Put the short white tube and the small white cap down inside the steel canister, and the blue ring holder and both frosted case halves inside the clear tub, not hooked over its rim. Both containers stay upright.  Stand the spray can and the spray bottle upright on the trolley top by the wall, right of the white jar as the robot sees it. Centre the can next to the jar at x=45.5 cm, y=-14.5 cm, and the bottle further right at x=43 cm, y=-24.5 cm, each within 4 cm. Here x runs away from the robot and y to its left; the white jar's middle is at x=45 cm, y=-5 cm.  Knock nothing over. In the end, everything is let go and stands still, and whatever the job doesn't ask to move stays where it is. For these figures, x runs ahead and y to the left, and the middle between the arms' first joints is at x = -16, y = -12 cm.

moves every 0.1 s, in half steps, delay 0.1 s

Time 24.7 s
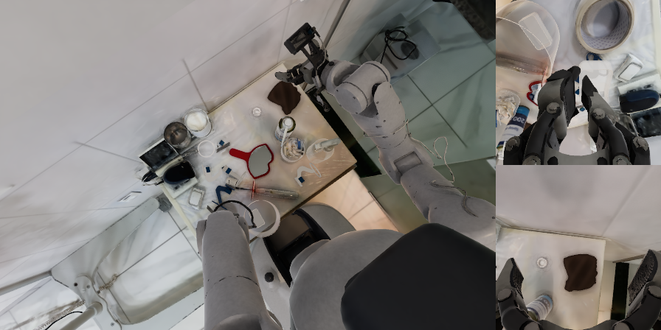C583 R527686348444560558572501569121e612697275 L487711231499600500402499482001e500575200

L567500509500478496500
L558500506500482498500
L550502505500482500500
L546502505500486500500e491504505
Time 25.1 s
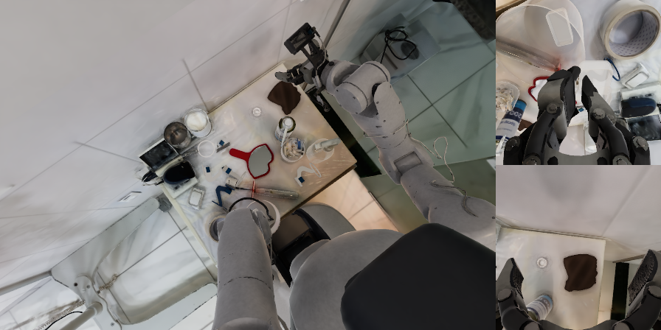C583 R527686348444560558572501569121e612697275 L498711232500600500405500468001e500575199

L536502504500488500500e483504504
L532502503500490498500
L518502502
L514502501500494500500
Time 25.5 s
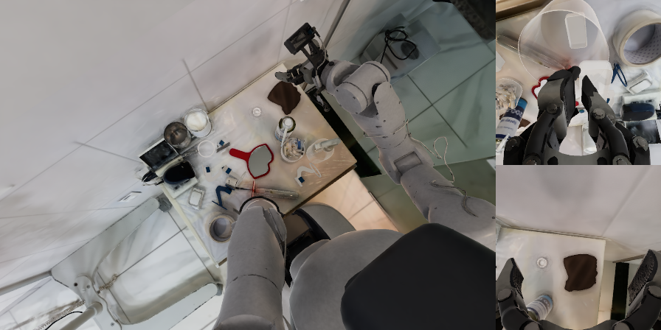C583 R527686348444560558572501569121e612697275 L505711233500600500408500460001e499575200

L514502503500492500500
L516502504e485506505
L514502503500494500500e483506504
L518502504500494498500
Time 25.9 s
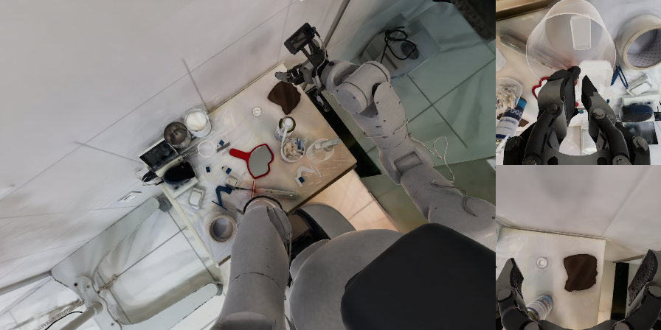C583 R527686348444560558572501569121e612697275 L507711233500600500410500457001e499576201

L516502504500494500500
L510502503
hold
hold
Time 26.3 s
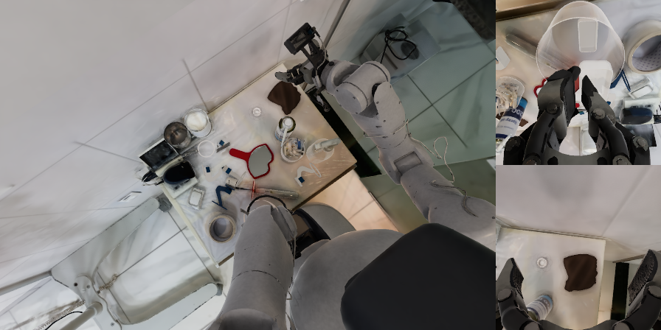C583 R527686348444560558572501569121e612697275 L510711233500600500411500454001e498577202

hold
L500522502
L500542500
L498562496
L498572496e462558556
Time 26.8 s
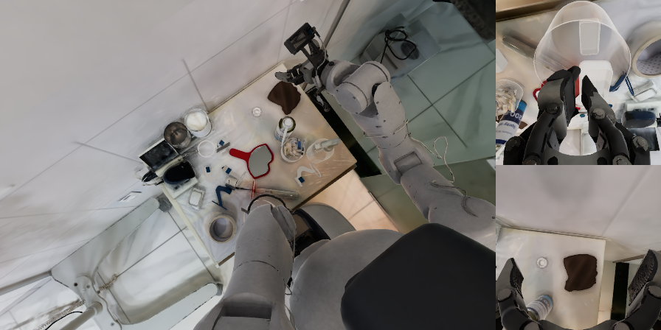C583 R527686348444560558572501569121e612697275 L510717234500600501411500454001e498580206

L498560496e455554546
L505552494
L500546498
L498544496e471544527
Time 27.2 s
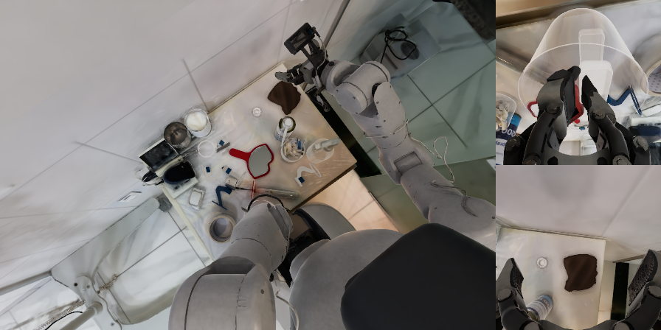C583 R527686348444560558572501569121e612697275 L510729234500600500411500454001e492590215

L498536498e464540518
L502522498
L502516498
L498516500
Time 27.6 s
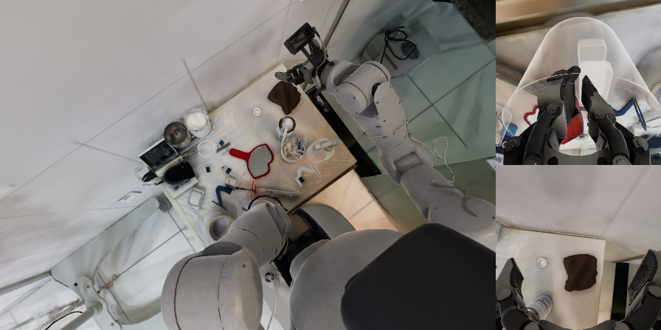C583 R527686348444560558572501569121e612697275 L510734233500600500411500454001e488596218

L498518500e479524508
L498518500e473524505
L502516500
L502510500
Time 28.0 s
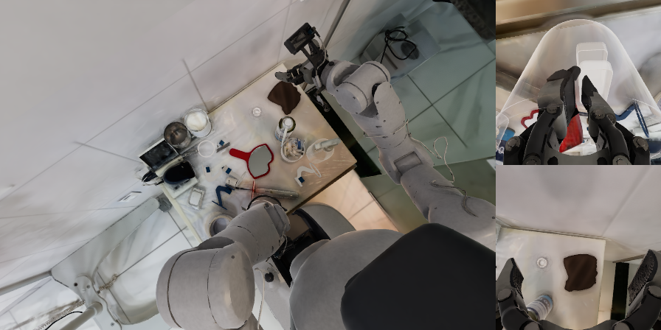C583 R527686348444560558572501569121e612697275 L510737233500600500411500454001e485600220

L498508502
L498510500
L498508500500500500514e486512501
L498504500500500500511e486508499
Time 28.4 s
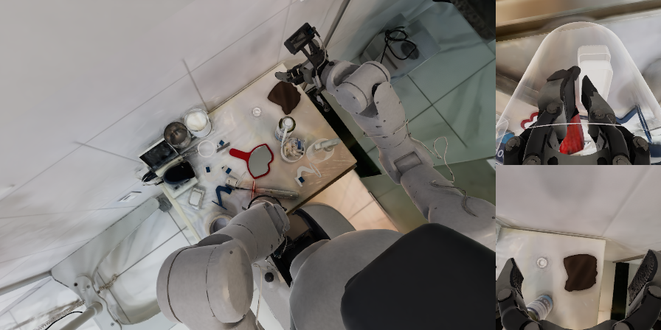C583 R527686348444560558572501569121e612697275 L510739233500600500411500454002e485601221

L500500502500500500508
hold
hold
hold
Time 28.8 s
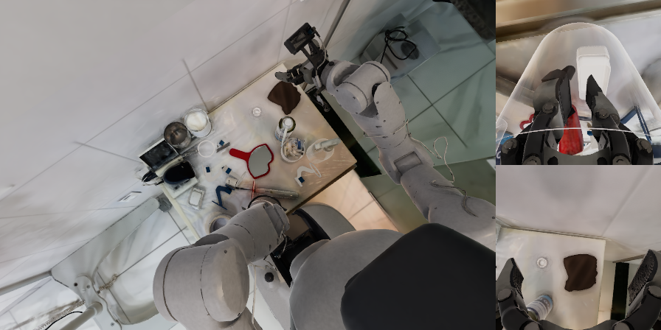C583 R527686348444560558572501569121e612697275 L510739233500600500411500454011e483601220

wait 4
L500474500
L500446500
L500410502
L500388502
L479396512504490498500e472430415
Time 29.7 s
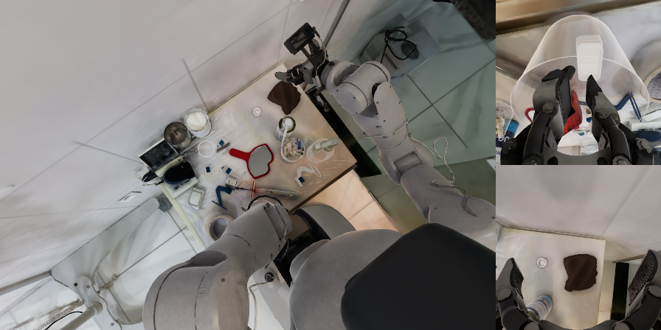C583 R527686348444560558572501569121e612697275 L510727233500600499411499454011e483593213

L456416518504480498500e462452420
L438454520502472500509
L430480521502468500509
L438494516500472500506
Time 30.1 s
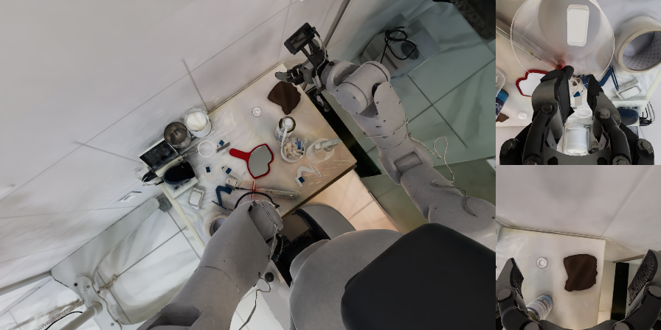C583 R527686348444560558572501569121e612697275 L501713236500600500418500442016e477584200

L438508514500472500500
L434520515500468500500
L442520512500472500500
L453524511500476500500e468526503
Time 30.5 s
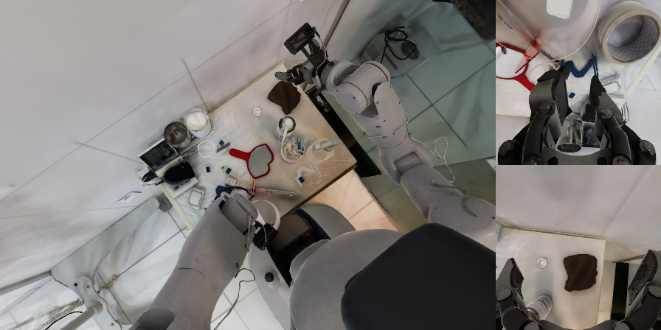C583 R527686348444560558572501569121e612697275 L489715240500600501431500427020e472586198

L459526510498478500500e467530505
L463526506498480498500
L469522505500484498500
L476518504500488500500
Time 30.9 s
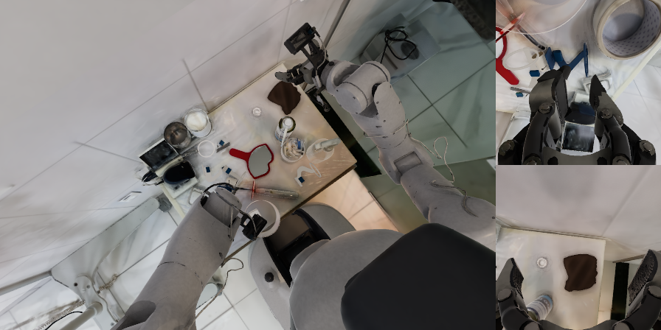C583 R527686348444560558572501569121e612697275 L481719242500600500442500419020e467590199

L482514502500490500500
L484512500500490500500
L486512501500492500500
L488510501498492500500
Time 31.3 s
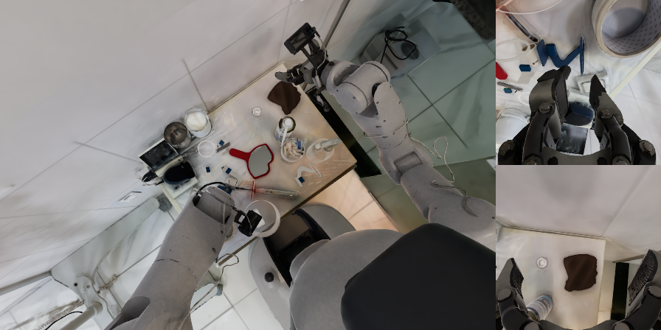C583 R527686348444560558572501569121e612697275 L477721243500600500447500415020e466592200

L488510501498492498500
L486510501500494500500
L490508499
L496504500
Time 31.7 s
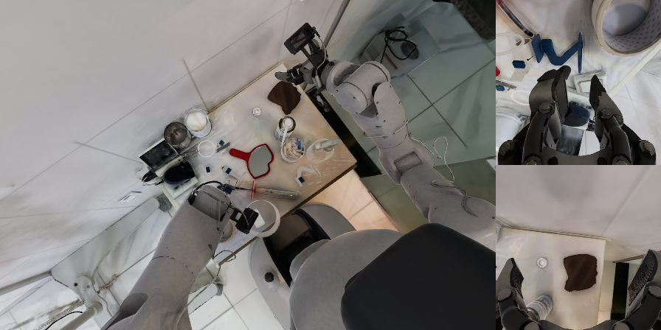C583 R527686348444560558572501569121e612697275 L475723243500600500451500413020e465594200

hold
hold
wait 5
L500516500
L500530500
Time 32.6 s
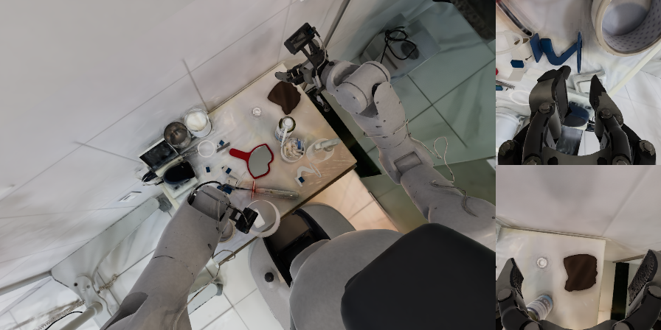C583 R527686348444560558572501569121e612697275 L475724243500600500451500413020e464595201

L500544496
L500550498
L500546496
L500536496
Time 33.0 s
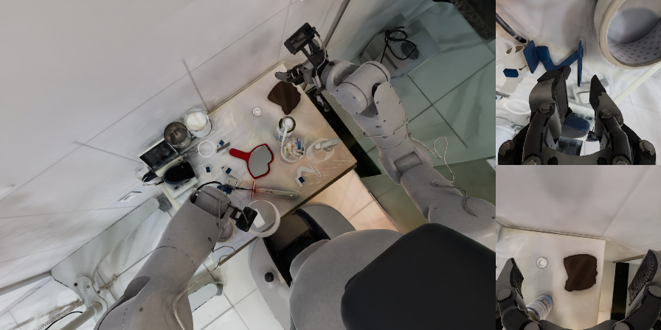C583 R527686348444560558572501569121e612697275 L475732243500600501452500413020e463600204

L500524498
L500514500e492516503
L498506502500500500481e492510499
L502502502500500498481
